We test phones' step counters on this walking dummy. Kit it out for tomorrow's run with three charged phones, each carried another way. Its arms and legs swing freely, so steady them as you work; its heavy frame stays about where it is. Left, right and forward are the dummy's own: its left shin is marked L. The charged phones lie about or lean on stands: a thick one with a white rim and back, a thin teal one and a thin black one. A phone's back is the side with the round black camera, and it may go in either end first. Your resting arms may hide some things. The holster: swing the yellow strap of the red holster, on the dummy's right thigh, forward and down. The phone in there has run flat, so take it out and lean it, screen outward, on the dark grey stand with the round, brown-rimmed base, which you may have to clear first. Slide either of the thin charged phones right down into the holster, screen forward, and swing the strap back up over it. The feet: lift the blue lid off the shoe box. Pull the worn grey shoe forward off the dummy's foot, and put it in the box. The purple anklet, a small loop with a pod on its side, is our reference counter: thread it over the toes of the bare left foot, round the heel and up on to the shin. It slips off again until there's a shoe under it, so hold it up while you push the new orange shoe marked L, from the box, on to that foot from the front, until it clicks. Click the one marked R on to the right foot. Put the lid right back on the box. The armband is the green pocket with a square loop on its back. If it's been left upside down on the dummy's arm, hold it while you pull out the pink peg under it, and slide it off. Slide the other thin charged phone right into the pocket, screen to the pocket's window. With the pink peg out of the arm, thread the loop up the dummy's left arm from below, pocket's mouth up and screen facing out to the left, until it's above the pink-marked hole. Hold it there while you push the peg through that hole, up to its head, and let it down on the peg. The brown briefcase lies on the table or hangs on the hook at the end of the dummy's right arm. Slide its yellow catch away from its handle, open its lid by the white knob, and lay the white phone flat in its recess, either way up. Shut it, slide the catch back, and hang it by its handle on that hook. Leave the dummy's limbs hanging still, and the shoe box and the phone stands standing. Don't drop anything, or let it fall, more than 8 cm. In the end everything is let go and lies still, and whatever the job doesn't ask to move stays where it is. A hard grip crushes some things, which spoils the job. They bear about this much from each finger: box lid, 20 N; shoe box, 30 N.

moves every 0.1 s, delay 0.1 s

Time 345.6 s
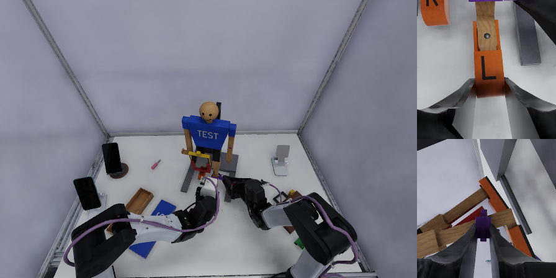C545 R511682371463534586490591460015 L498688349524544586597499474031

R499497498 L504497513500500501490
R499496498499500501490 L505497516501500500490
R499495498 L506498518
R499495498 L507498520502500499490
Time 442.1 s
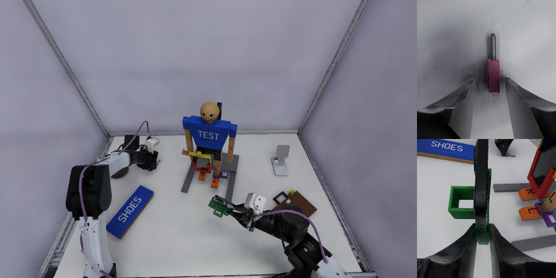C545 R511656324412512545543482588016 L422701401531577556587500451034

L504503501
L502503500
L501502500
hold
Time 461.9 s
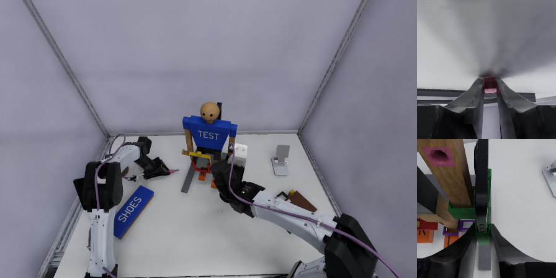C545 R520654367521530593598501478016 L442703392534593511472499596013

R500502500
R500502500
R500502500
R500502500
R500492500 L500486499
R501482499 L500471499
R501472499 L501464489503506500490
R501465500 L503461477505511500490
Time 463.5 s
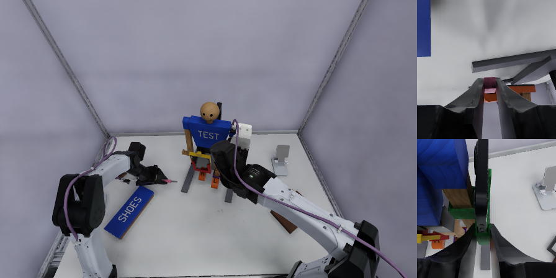C545 R520630367521529593597501478016 L445690370537591518507477597013

R501482499497499498490 L517489484521527499490
R501495500497499498490 L517490487520527500490
R500505500497500497490 L517490489520527500490
R500505501498500498490 L517490490520527500490
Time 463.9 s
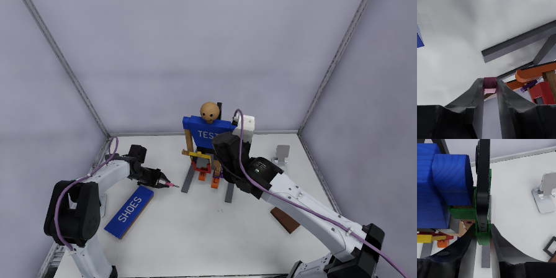C545 R520623366519529594598502479016 L449687366541588525529461588013

R500505501 L516491489520527500490
R501505501498500498490 L516491489521526501490
R500505501 L516491489521526501490
R500505501 L516490490522526501490
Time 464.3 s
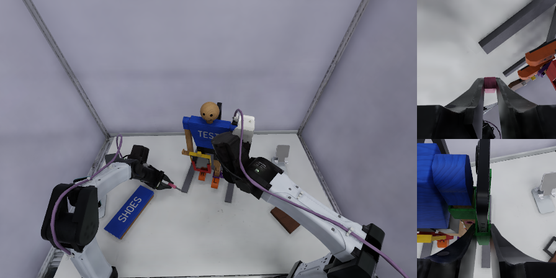C545 R520623366519529594598502479016 L453685364545584529548449571013

R500505501 L515490491522526501490
R500505501 L514490491522526501490
R500505501 L514490491523525501490
R500504501 L515490491523525501490
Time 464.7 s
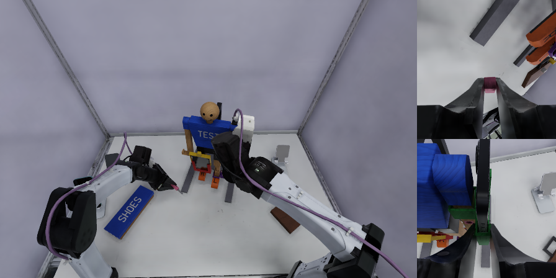C545 R520623366519530594598501479016 L457683362550580533564440549013

R500504501 L514490491524525502490
R500504501 L514490492524525502490
R500502501 L514490493524525502490
L514490493524524502490
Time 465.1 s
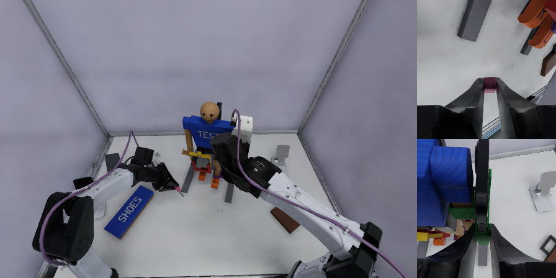C545 R520624366520531593598498480016 L461681360554576537574436523013

R500497501 L514490493525524502490
R500497501 L513489492525524502490
R500497501 L513488492526524502490
R500497501 L513488493526524502490
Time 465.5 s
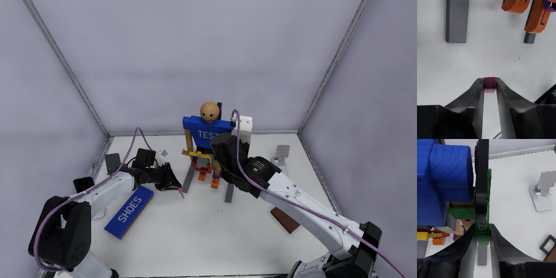C545 R520624366520531593598498480016 L464679358559571539578438495013

R500497501 L513489494525522502490
R499497501 L512490494523520501490
R499498500 L510491495521518501490
R500498500 L509491495520517500490
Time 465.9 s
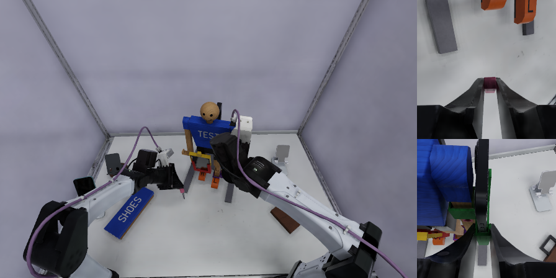C545 R520624366520531593598498480016 L467676357563566541577444470013

R500498500 L510491495520516500490
R499498500 L510491494520516500490
R499498500 L509492495515513500490
L506493496511509499490
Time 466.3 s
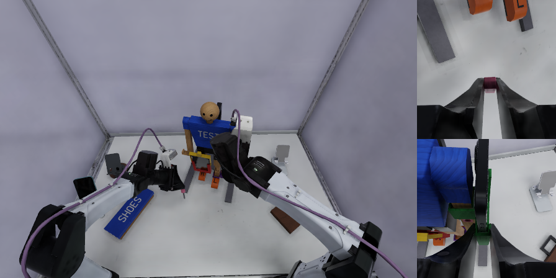C545 R520624366520531593598498480016 L469675356567561542574451453013

L504495498508506499490
L504496498506505498490
L504496497505505498490
L504496497505504498490
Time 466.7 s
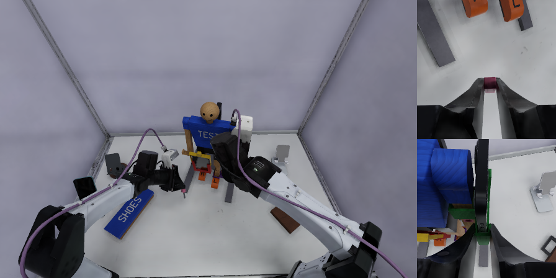C545 R520624367520531593598499480016 L469675356568560542573454449013

L503497497504504498490
L502498497503502498490
L501499499
hold
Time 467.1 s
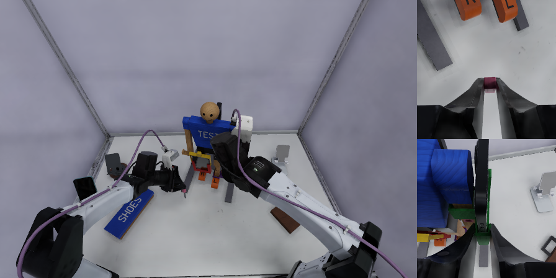C545 R520624367520531593598499480016 L470674355570557542570455445013

hold
hold
hold
hold
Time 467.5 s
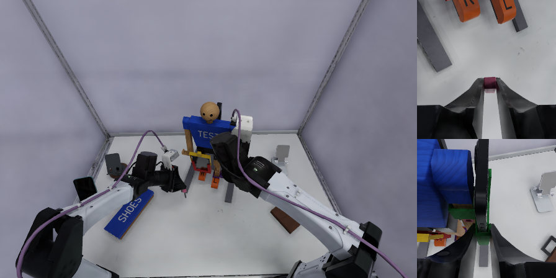C545 R520624367520531593598499480016 L470673355571557543570455444013

L502498499505505502490
L506495497512509503490
L509491495518513504490
L511488494522516504490
L511486495524517504490
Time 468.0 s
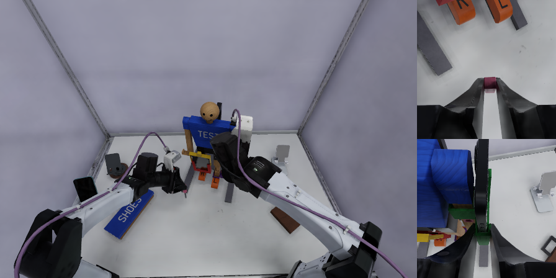C545 R520624367520531593598499480016 L471673354572555542566463435013

L511486497525517503490
L511487497526516504490
L511487496526516504490
L511485496526516503490
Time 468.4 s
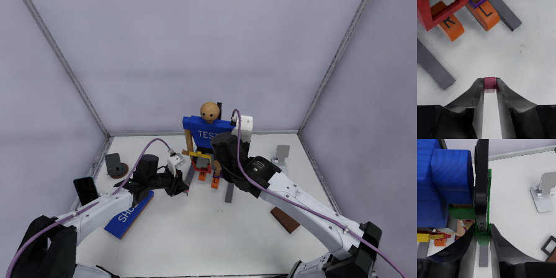C545 R520624367520531593598499480016 L474670352577548542555482419013

L511484497527515503490
L511484497527515503490
L512484495527515503490
L512483495527514503490
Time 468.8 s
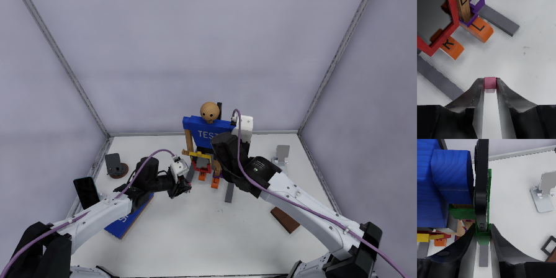C545 R520624367520531593598499480016 L477666351582541540543505410013

L511483494527514503490
L511482494527513503490
L510482494527513502490
L510483493528512502490
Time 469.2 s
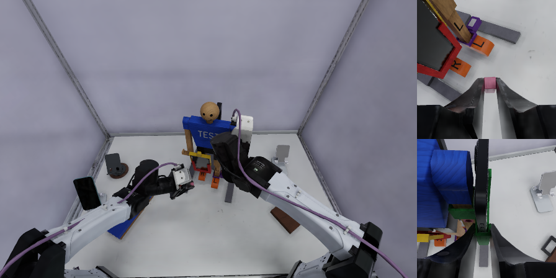C545 R520624367520531593598499479016 L480661349586534538529529409013

L510483492528512502490
L510482492528512502490
L511481492528511501490
L510481491528511501490
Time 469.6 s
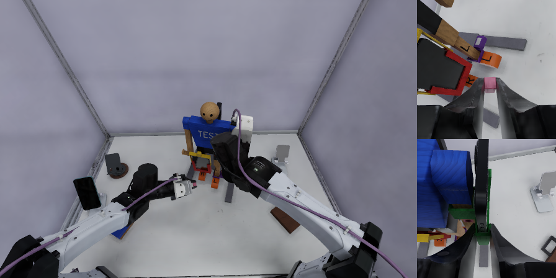C545 R520624367520531593598499479016 L483656346590527535517552416013

L510482490528510501490
L509481489528510501490
L509480489528509500490
L511480491528509500490
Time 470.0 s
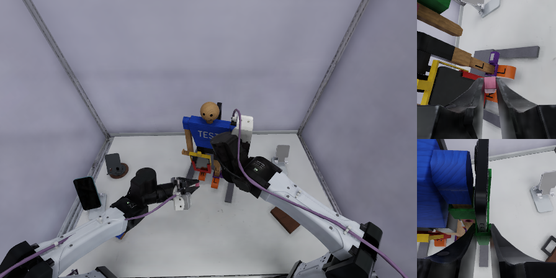C545 R520624367520531593598499479016 L486651343593519531508573432012

L514480492528508500490
L518480496528508500490
L521480499528507500490
L526480504528507499490
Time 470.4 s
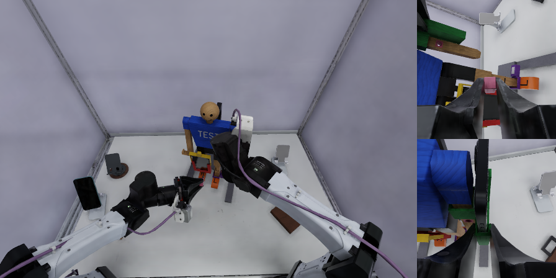C545 R520624367520531593598499479016 L491644340596511525502589454013

L531480510528506499490
L537477514529505498490
L538472515528504496490
L530475513523503496490
